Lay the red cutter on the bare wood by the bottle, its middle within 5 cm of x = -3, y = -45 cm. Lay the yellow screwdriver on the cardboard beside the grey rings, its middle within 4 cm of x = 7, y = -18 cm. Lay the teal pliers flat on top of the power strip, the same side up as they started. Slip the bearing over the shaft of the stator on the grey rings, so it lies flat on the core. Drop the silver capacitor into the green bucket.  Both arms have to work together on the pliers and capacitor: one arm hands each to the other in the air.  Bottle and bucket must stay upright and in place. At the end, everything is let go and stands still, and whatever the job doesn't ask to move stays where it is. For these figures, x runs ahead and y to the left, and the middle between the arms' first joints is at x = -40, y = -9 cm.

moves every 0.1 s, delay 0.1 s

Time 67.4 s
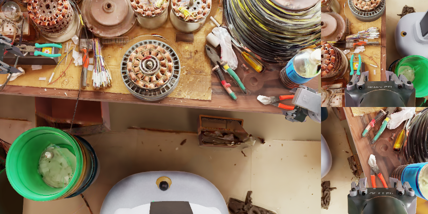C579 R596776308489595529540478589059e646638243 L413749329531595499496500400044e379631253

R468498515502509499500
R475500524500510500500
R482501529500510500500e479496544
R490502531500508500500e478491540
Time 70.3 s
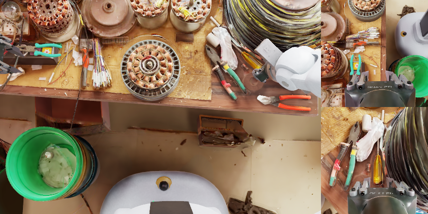C579 R581785337496595532569480570040e622637281 L413749329531595499496500400044e379631253

R499506503
R499505502
R499505503
R499506503
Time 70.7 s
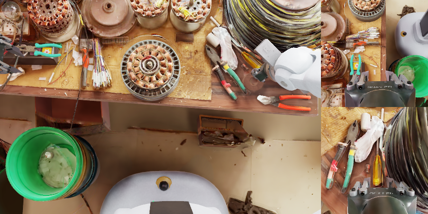C579 R581788338496595532569479570040e621640282 L413749329531595499496500400044e379631253

R498506503
R499506503
R499505502
R499502502
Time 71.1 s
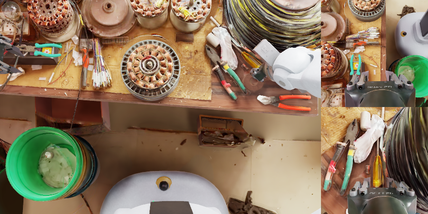C579 R581790339496595532569479570040e620642283 L413749329531595499496500400044e379631253

hold
hold
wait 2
R499500500501500500460
R500500500501500500460
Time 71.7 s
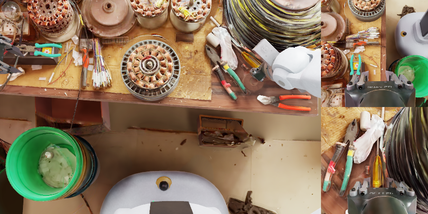C579 R581790340496595532569479570034e620642283 L413749329531595499496500400044e379631253

R500500499500500500472
R500500499500500500474
R500500499500500500474
R500500499500500500474
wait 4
R501487497
R501473493
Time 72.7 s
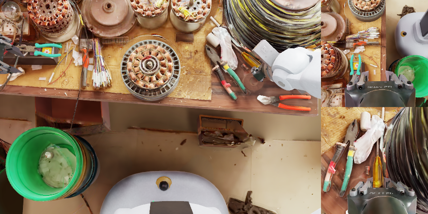C579 R581790339496595532569479570027e620641283 L413749329531595499496500400044e379631253

R489472493501505500490
R476478490500509500490
R469483488500508501490
R467487491501508501490
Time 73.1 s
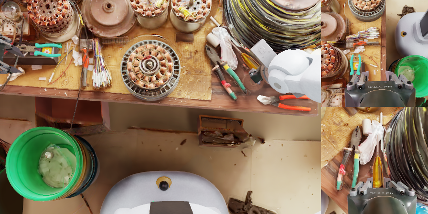C579 R576780335499595532575479563027e622637281 L413749329531595499496500400044e379631253

R465493490500510501490
R461495489500510501490
R461497490500510500490
R461500491500509500490
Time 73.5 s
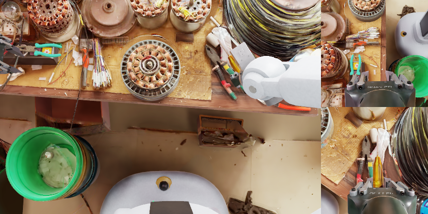C579 R562777329505594532585479548027e616639286 L413749329531595499496500400044e379631253

R461501492500509501490
R462504492500510501490e482523517
R462506493500509500490e480527517
R463508493500509501490
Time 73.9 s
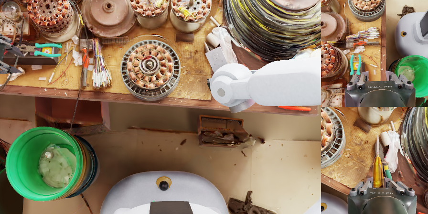C579 R549778326509594531591479537027e609645292 L413749329531595499496500400044e379631253

R477505498500505501490
R483507499500504500490
R484510500500506500490
R480511498500505500490
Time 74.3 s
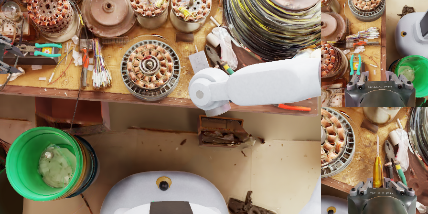C579 R540781324512595530594479528027e602651296 L413749329531595499496500400044e379631253

R485508499501504500490
R490505500e494512502
R496506501e499511500
R499508502
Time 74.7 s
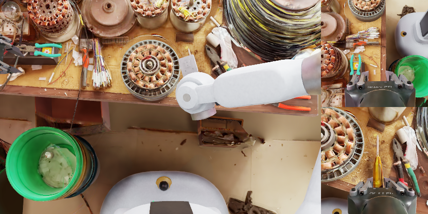C579 R535785322512595530595480524027e597657298 L413749329531595499496500400044e379631253

R499508501
R499507501
R499507501
R499506502500501500490
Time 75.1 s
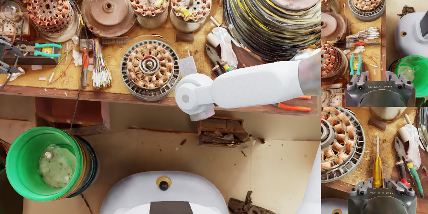C579 R535787322513595530595480524027e597659298 L413749329531595499496500400044e379631253

R499506501
R499505501
R499503501e501507499
R499501502e502506499
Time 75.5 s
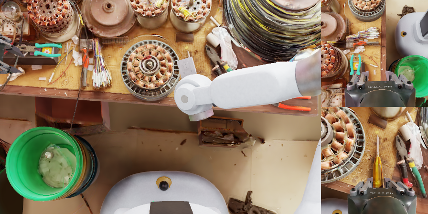C579 R534789322513595530595480524027e596661298 L413749329531595499496500400044e379631253

hold
R500500502
R501500502
hold
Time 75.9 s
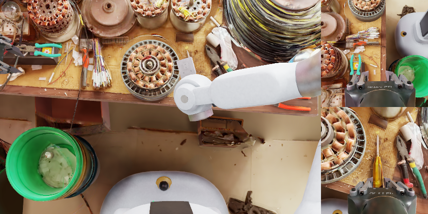C579 R534789322513595530595480524027e597662298 L413749329531595499496500400044e379631253

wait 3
R500499500500500500518
R500499500500500500518
R500499500500500500515
R500500500500500500505
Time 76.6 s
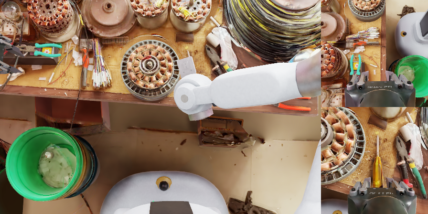C579 R534789323513595530595480523041e597661298 L413749329531595499496500400044e379631253

R499486495
R498473490
R505463481
R515460473e530481485
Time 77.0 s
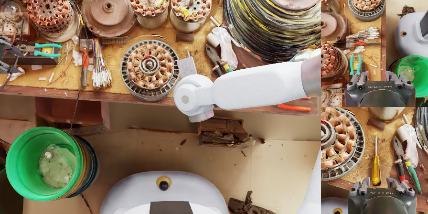C579 R536780319513594530595479523043e601657296 L413749329531595499496500400044e379631253

R521461469e536481480
R522463468
R518470474
R515478479
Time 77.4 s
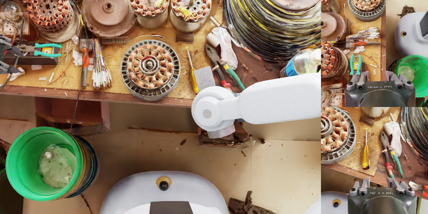C579 R544767309513594530595479523043e612650290 L413749329531595499496500400044e379631253

R508489488
R503497495
hold
hold
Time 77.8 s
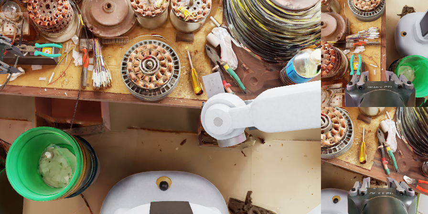C579 R547763306513594530595480523043e617647287 L413749329531595499496500400044e379631253

hold
hold
hold
hold
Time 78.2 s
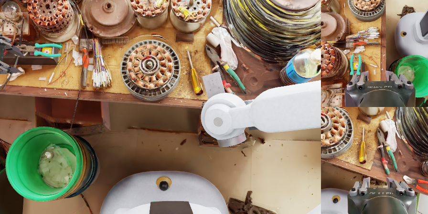C579 R547763305513594530595480523043e617647287 L413749329531595499496500400044e379631253

hold
hold
hold
hold
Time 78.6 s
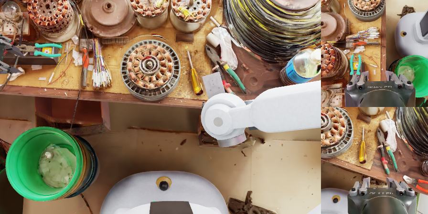C579 R547763305513595530595480523043e617647287 L413749329531595499496500400044e379631253

hold
hold
hold
hold
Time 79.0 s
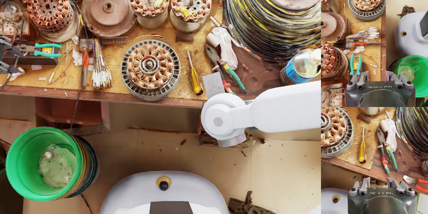C579 R547763305513595530595480523043e617647287 L413749329531595499496500400044e379631253

done
